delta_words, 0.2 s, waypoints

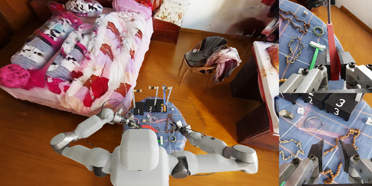R 281 1297 488, -38 66 65, 86 0 51, 25. L -7 1170 411, 84 53 -15, 19 -53 -82, 10. Camera 1442, -1 84 54, 100 1 0

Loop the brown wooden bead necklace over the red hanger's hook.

R right 10 down 25 near 6 tipnear 1 cw 5 close 1 L left 1 down 2 near 11 tipnear 4 ccw 1 tipleft 4 close 10
